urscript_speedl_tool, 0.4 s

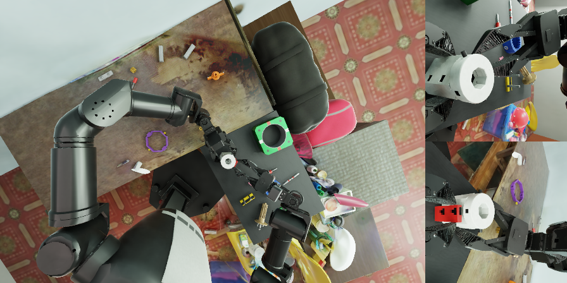R 108 758 -182, -76 50 42, 49 0 87, 28. L 70 794 -164, 44 49 -75, -86 1 -50, 57. Camera 819, 0 99 -11, 100 0 0

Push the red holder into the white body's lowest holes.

speedl(in_tool([0.010, 0.000, 0.018, 0.00, 0.00, 0.00]), a=5) # right
rq_move(255) # right
speedl(in_tool([0.000, 0.000, 0.000, 0.00, 0.00, 0.00]), a=5) # left
rq_move(213) # left
